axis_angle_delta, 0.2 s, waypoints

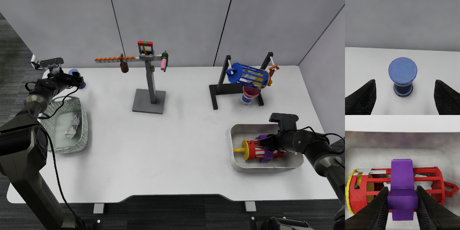R 279 -331 111, 37 2 -93, 4 -100 -1, 28. L 559 417 121, 76 4 -65, 5 -100 0, 63. Camera -1 11 857, 46 0 -89, -1 -100 0

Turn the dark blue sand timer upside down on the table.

right position: -0.5 0.1 -0.5; rotation: 0.38 0.88 -0.28 1.4; gripper: 0.0
left position: 0.6 0.1 -0.5; rotation: -0.09 -0.78 0.62 0.1; gripper: 6.4
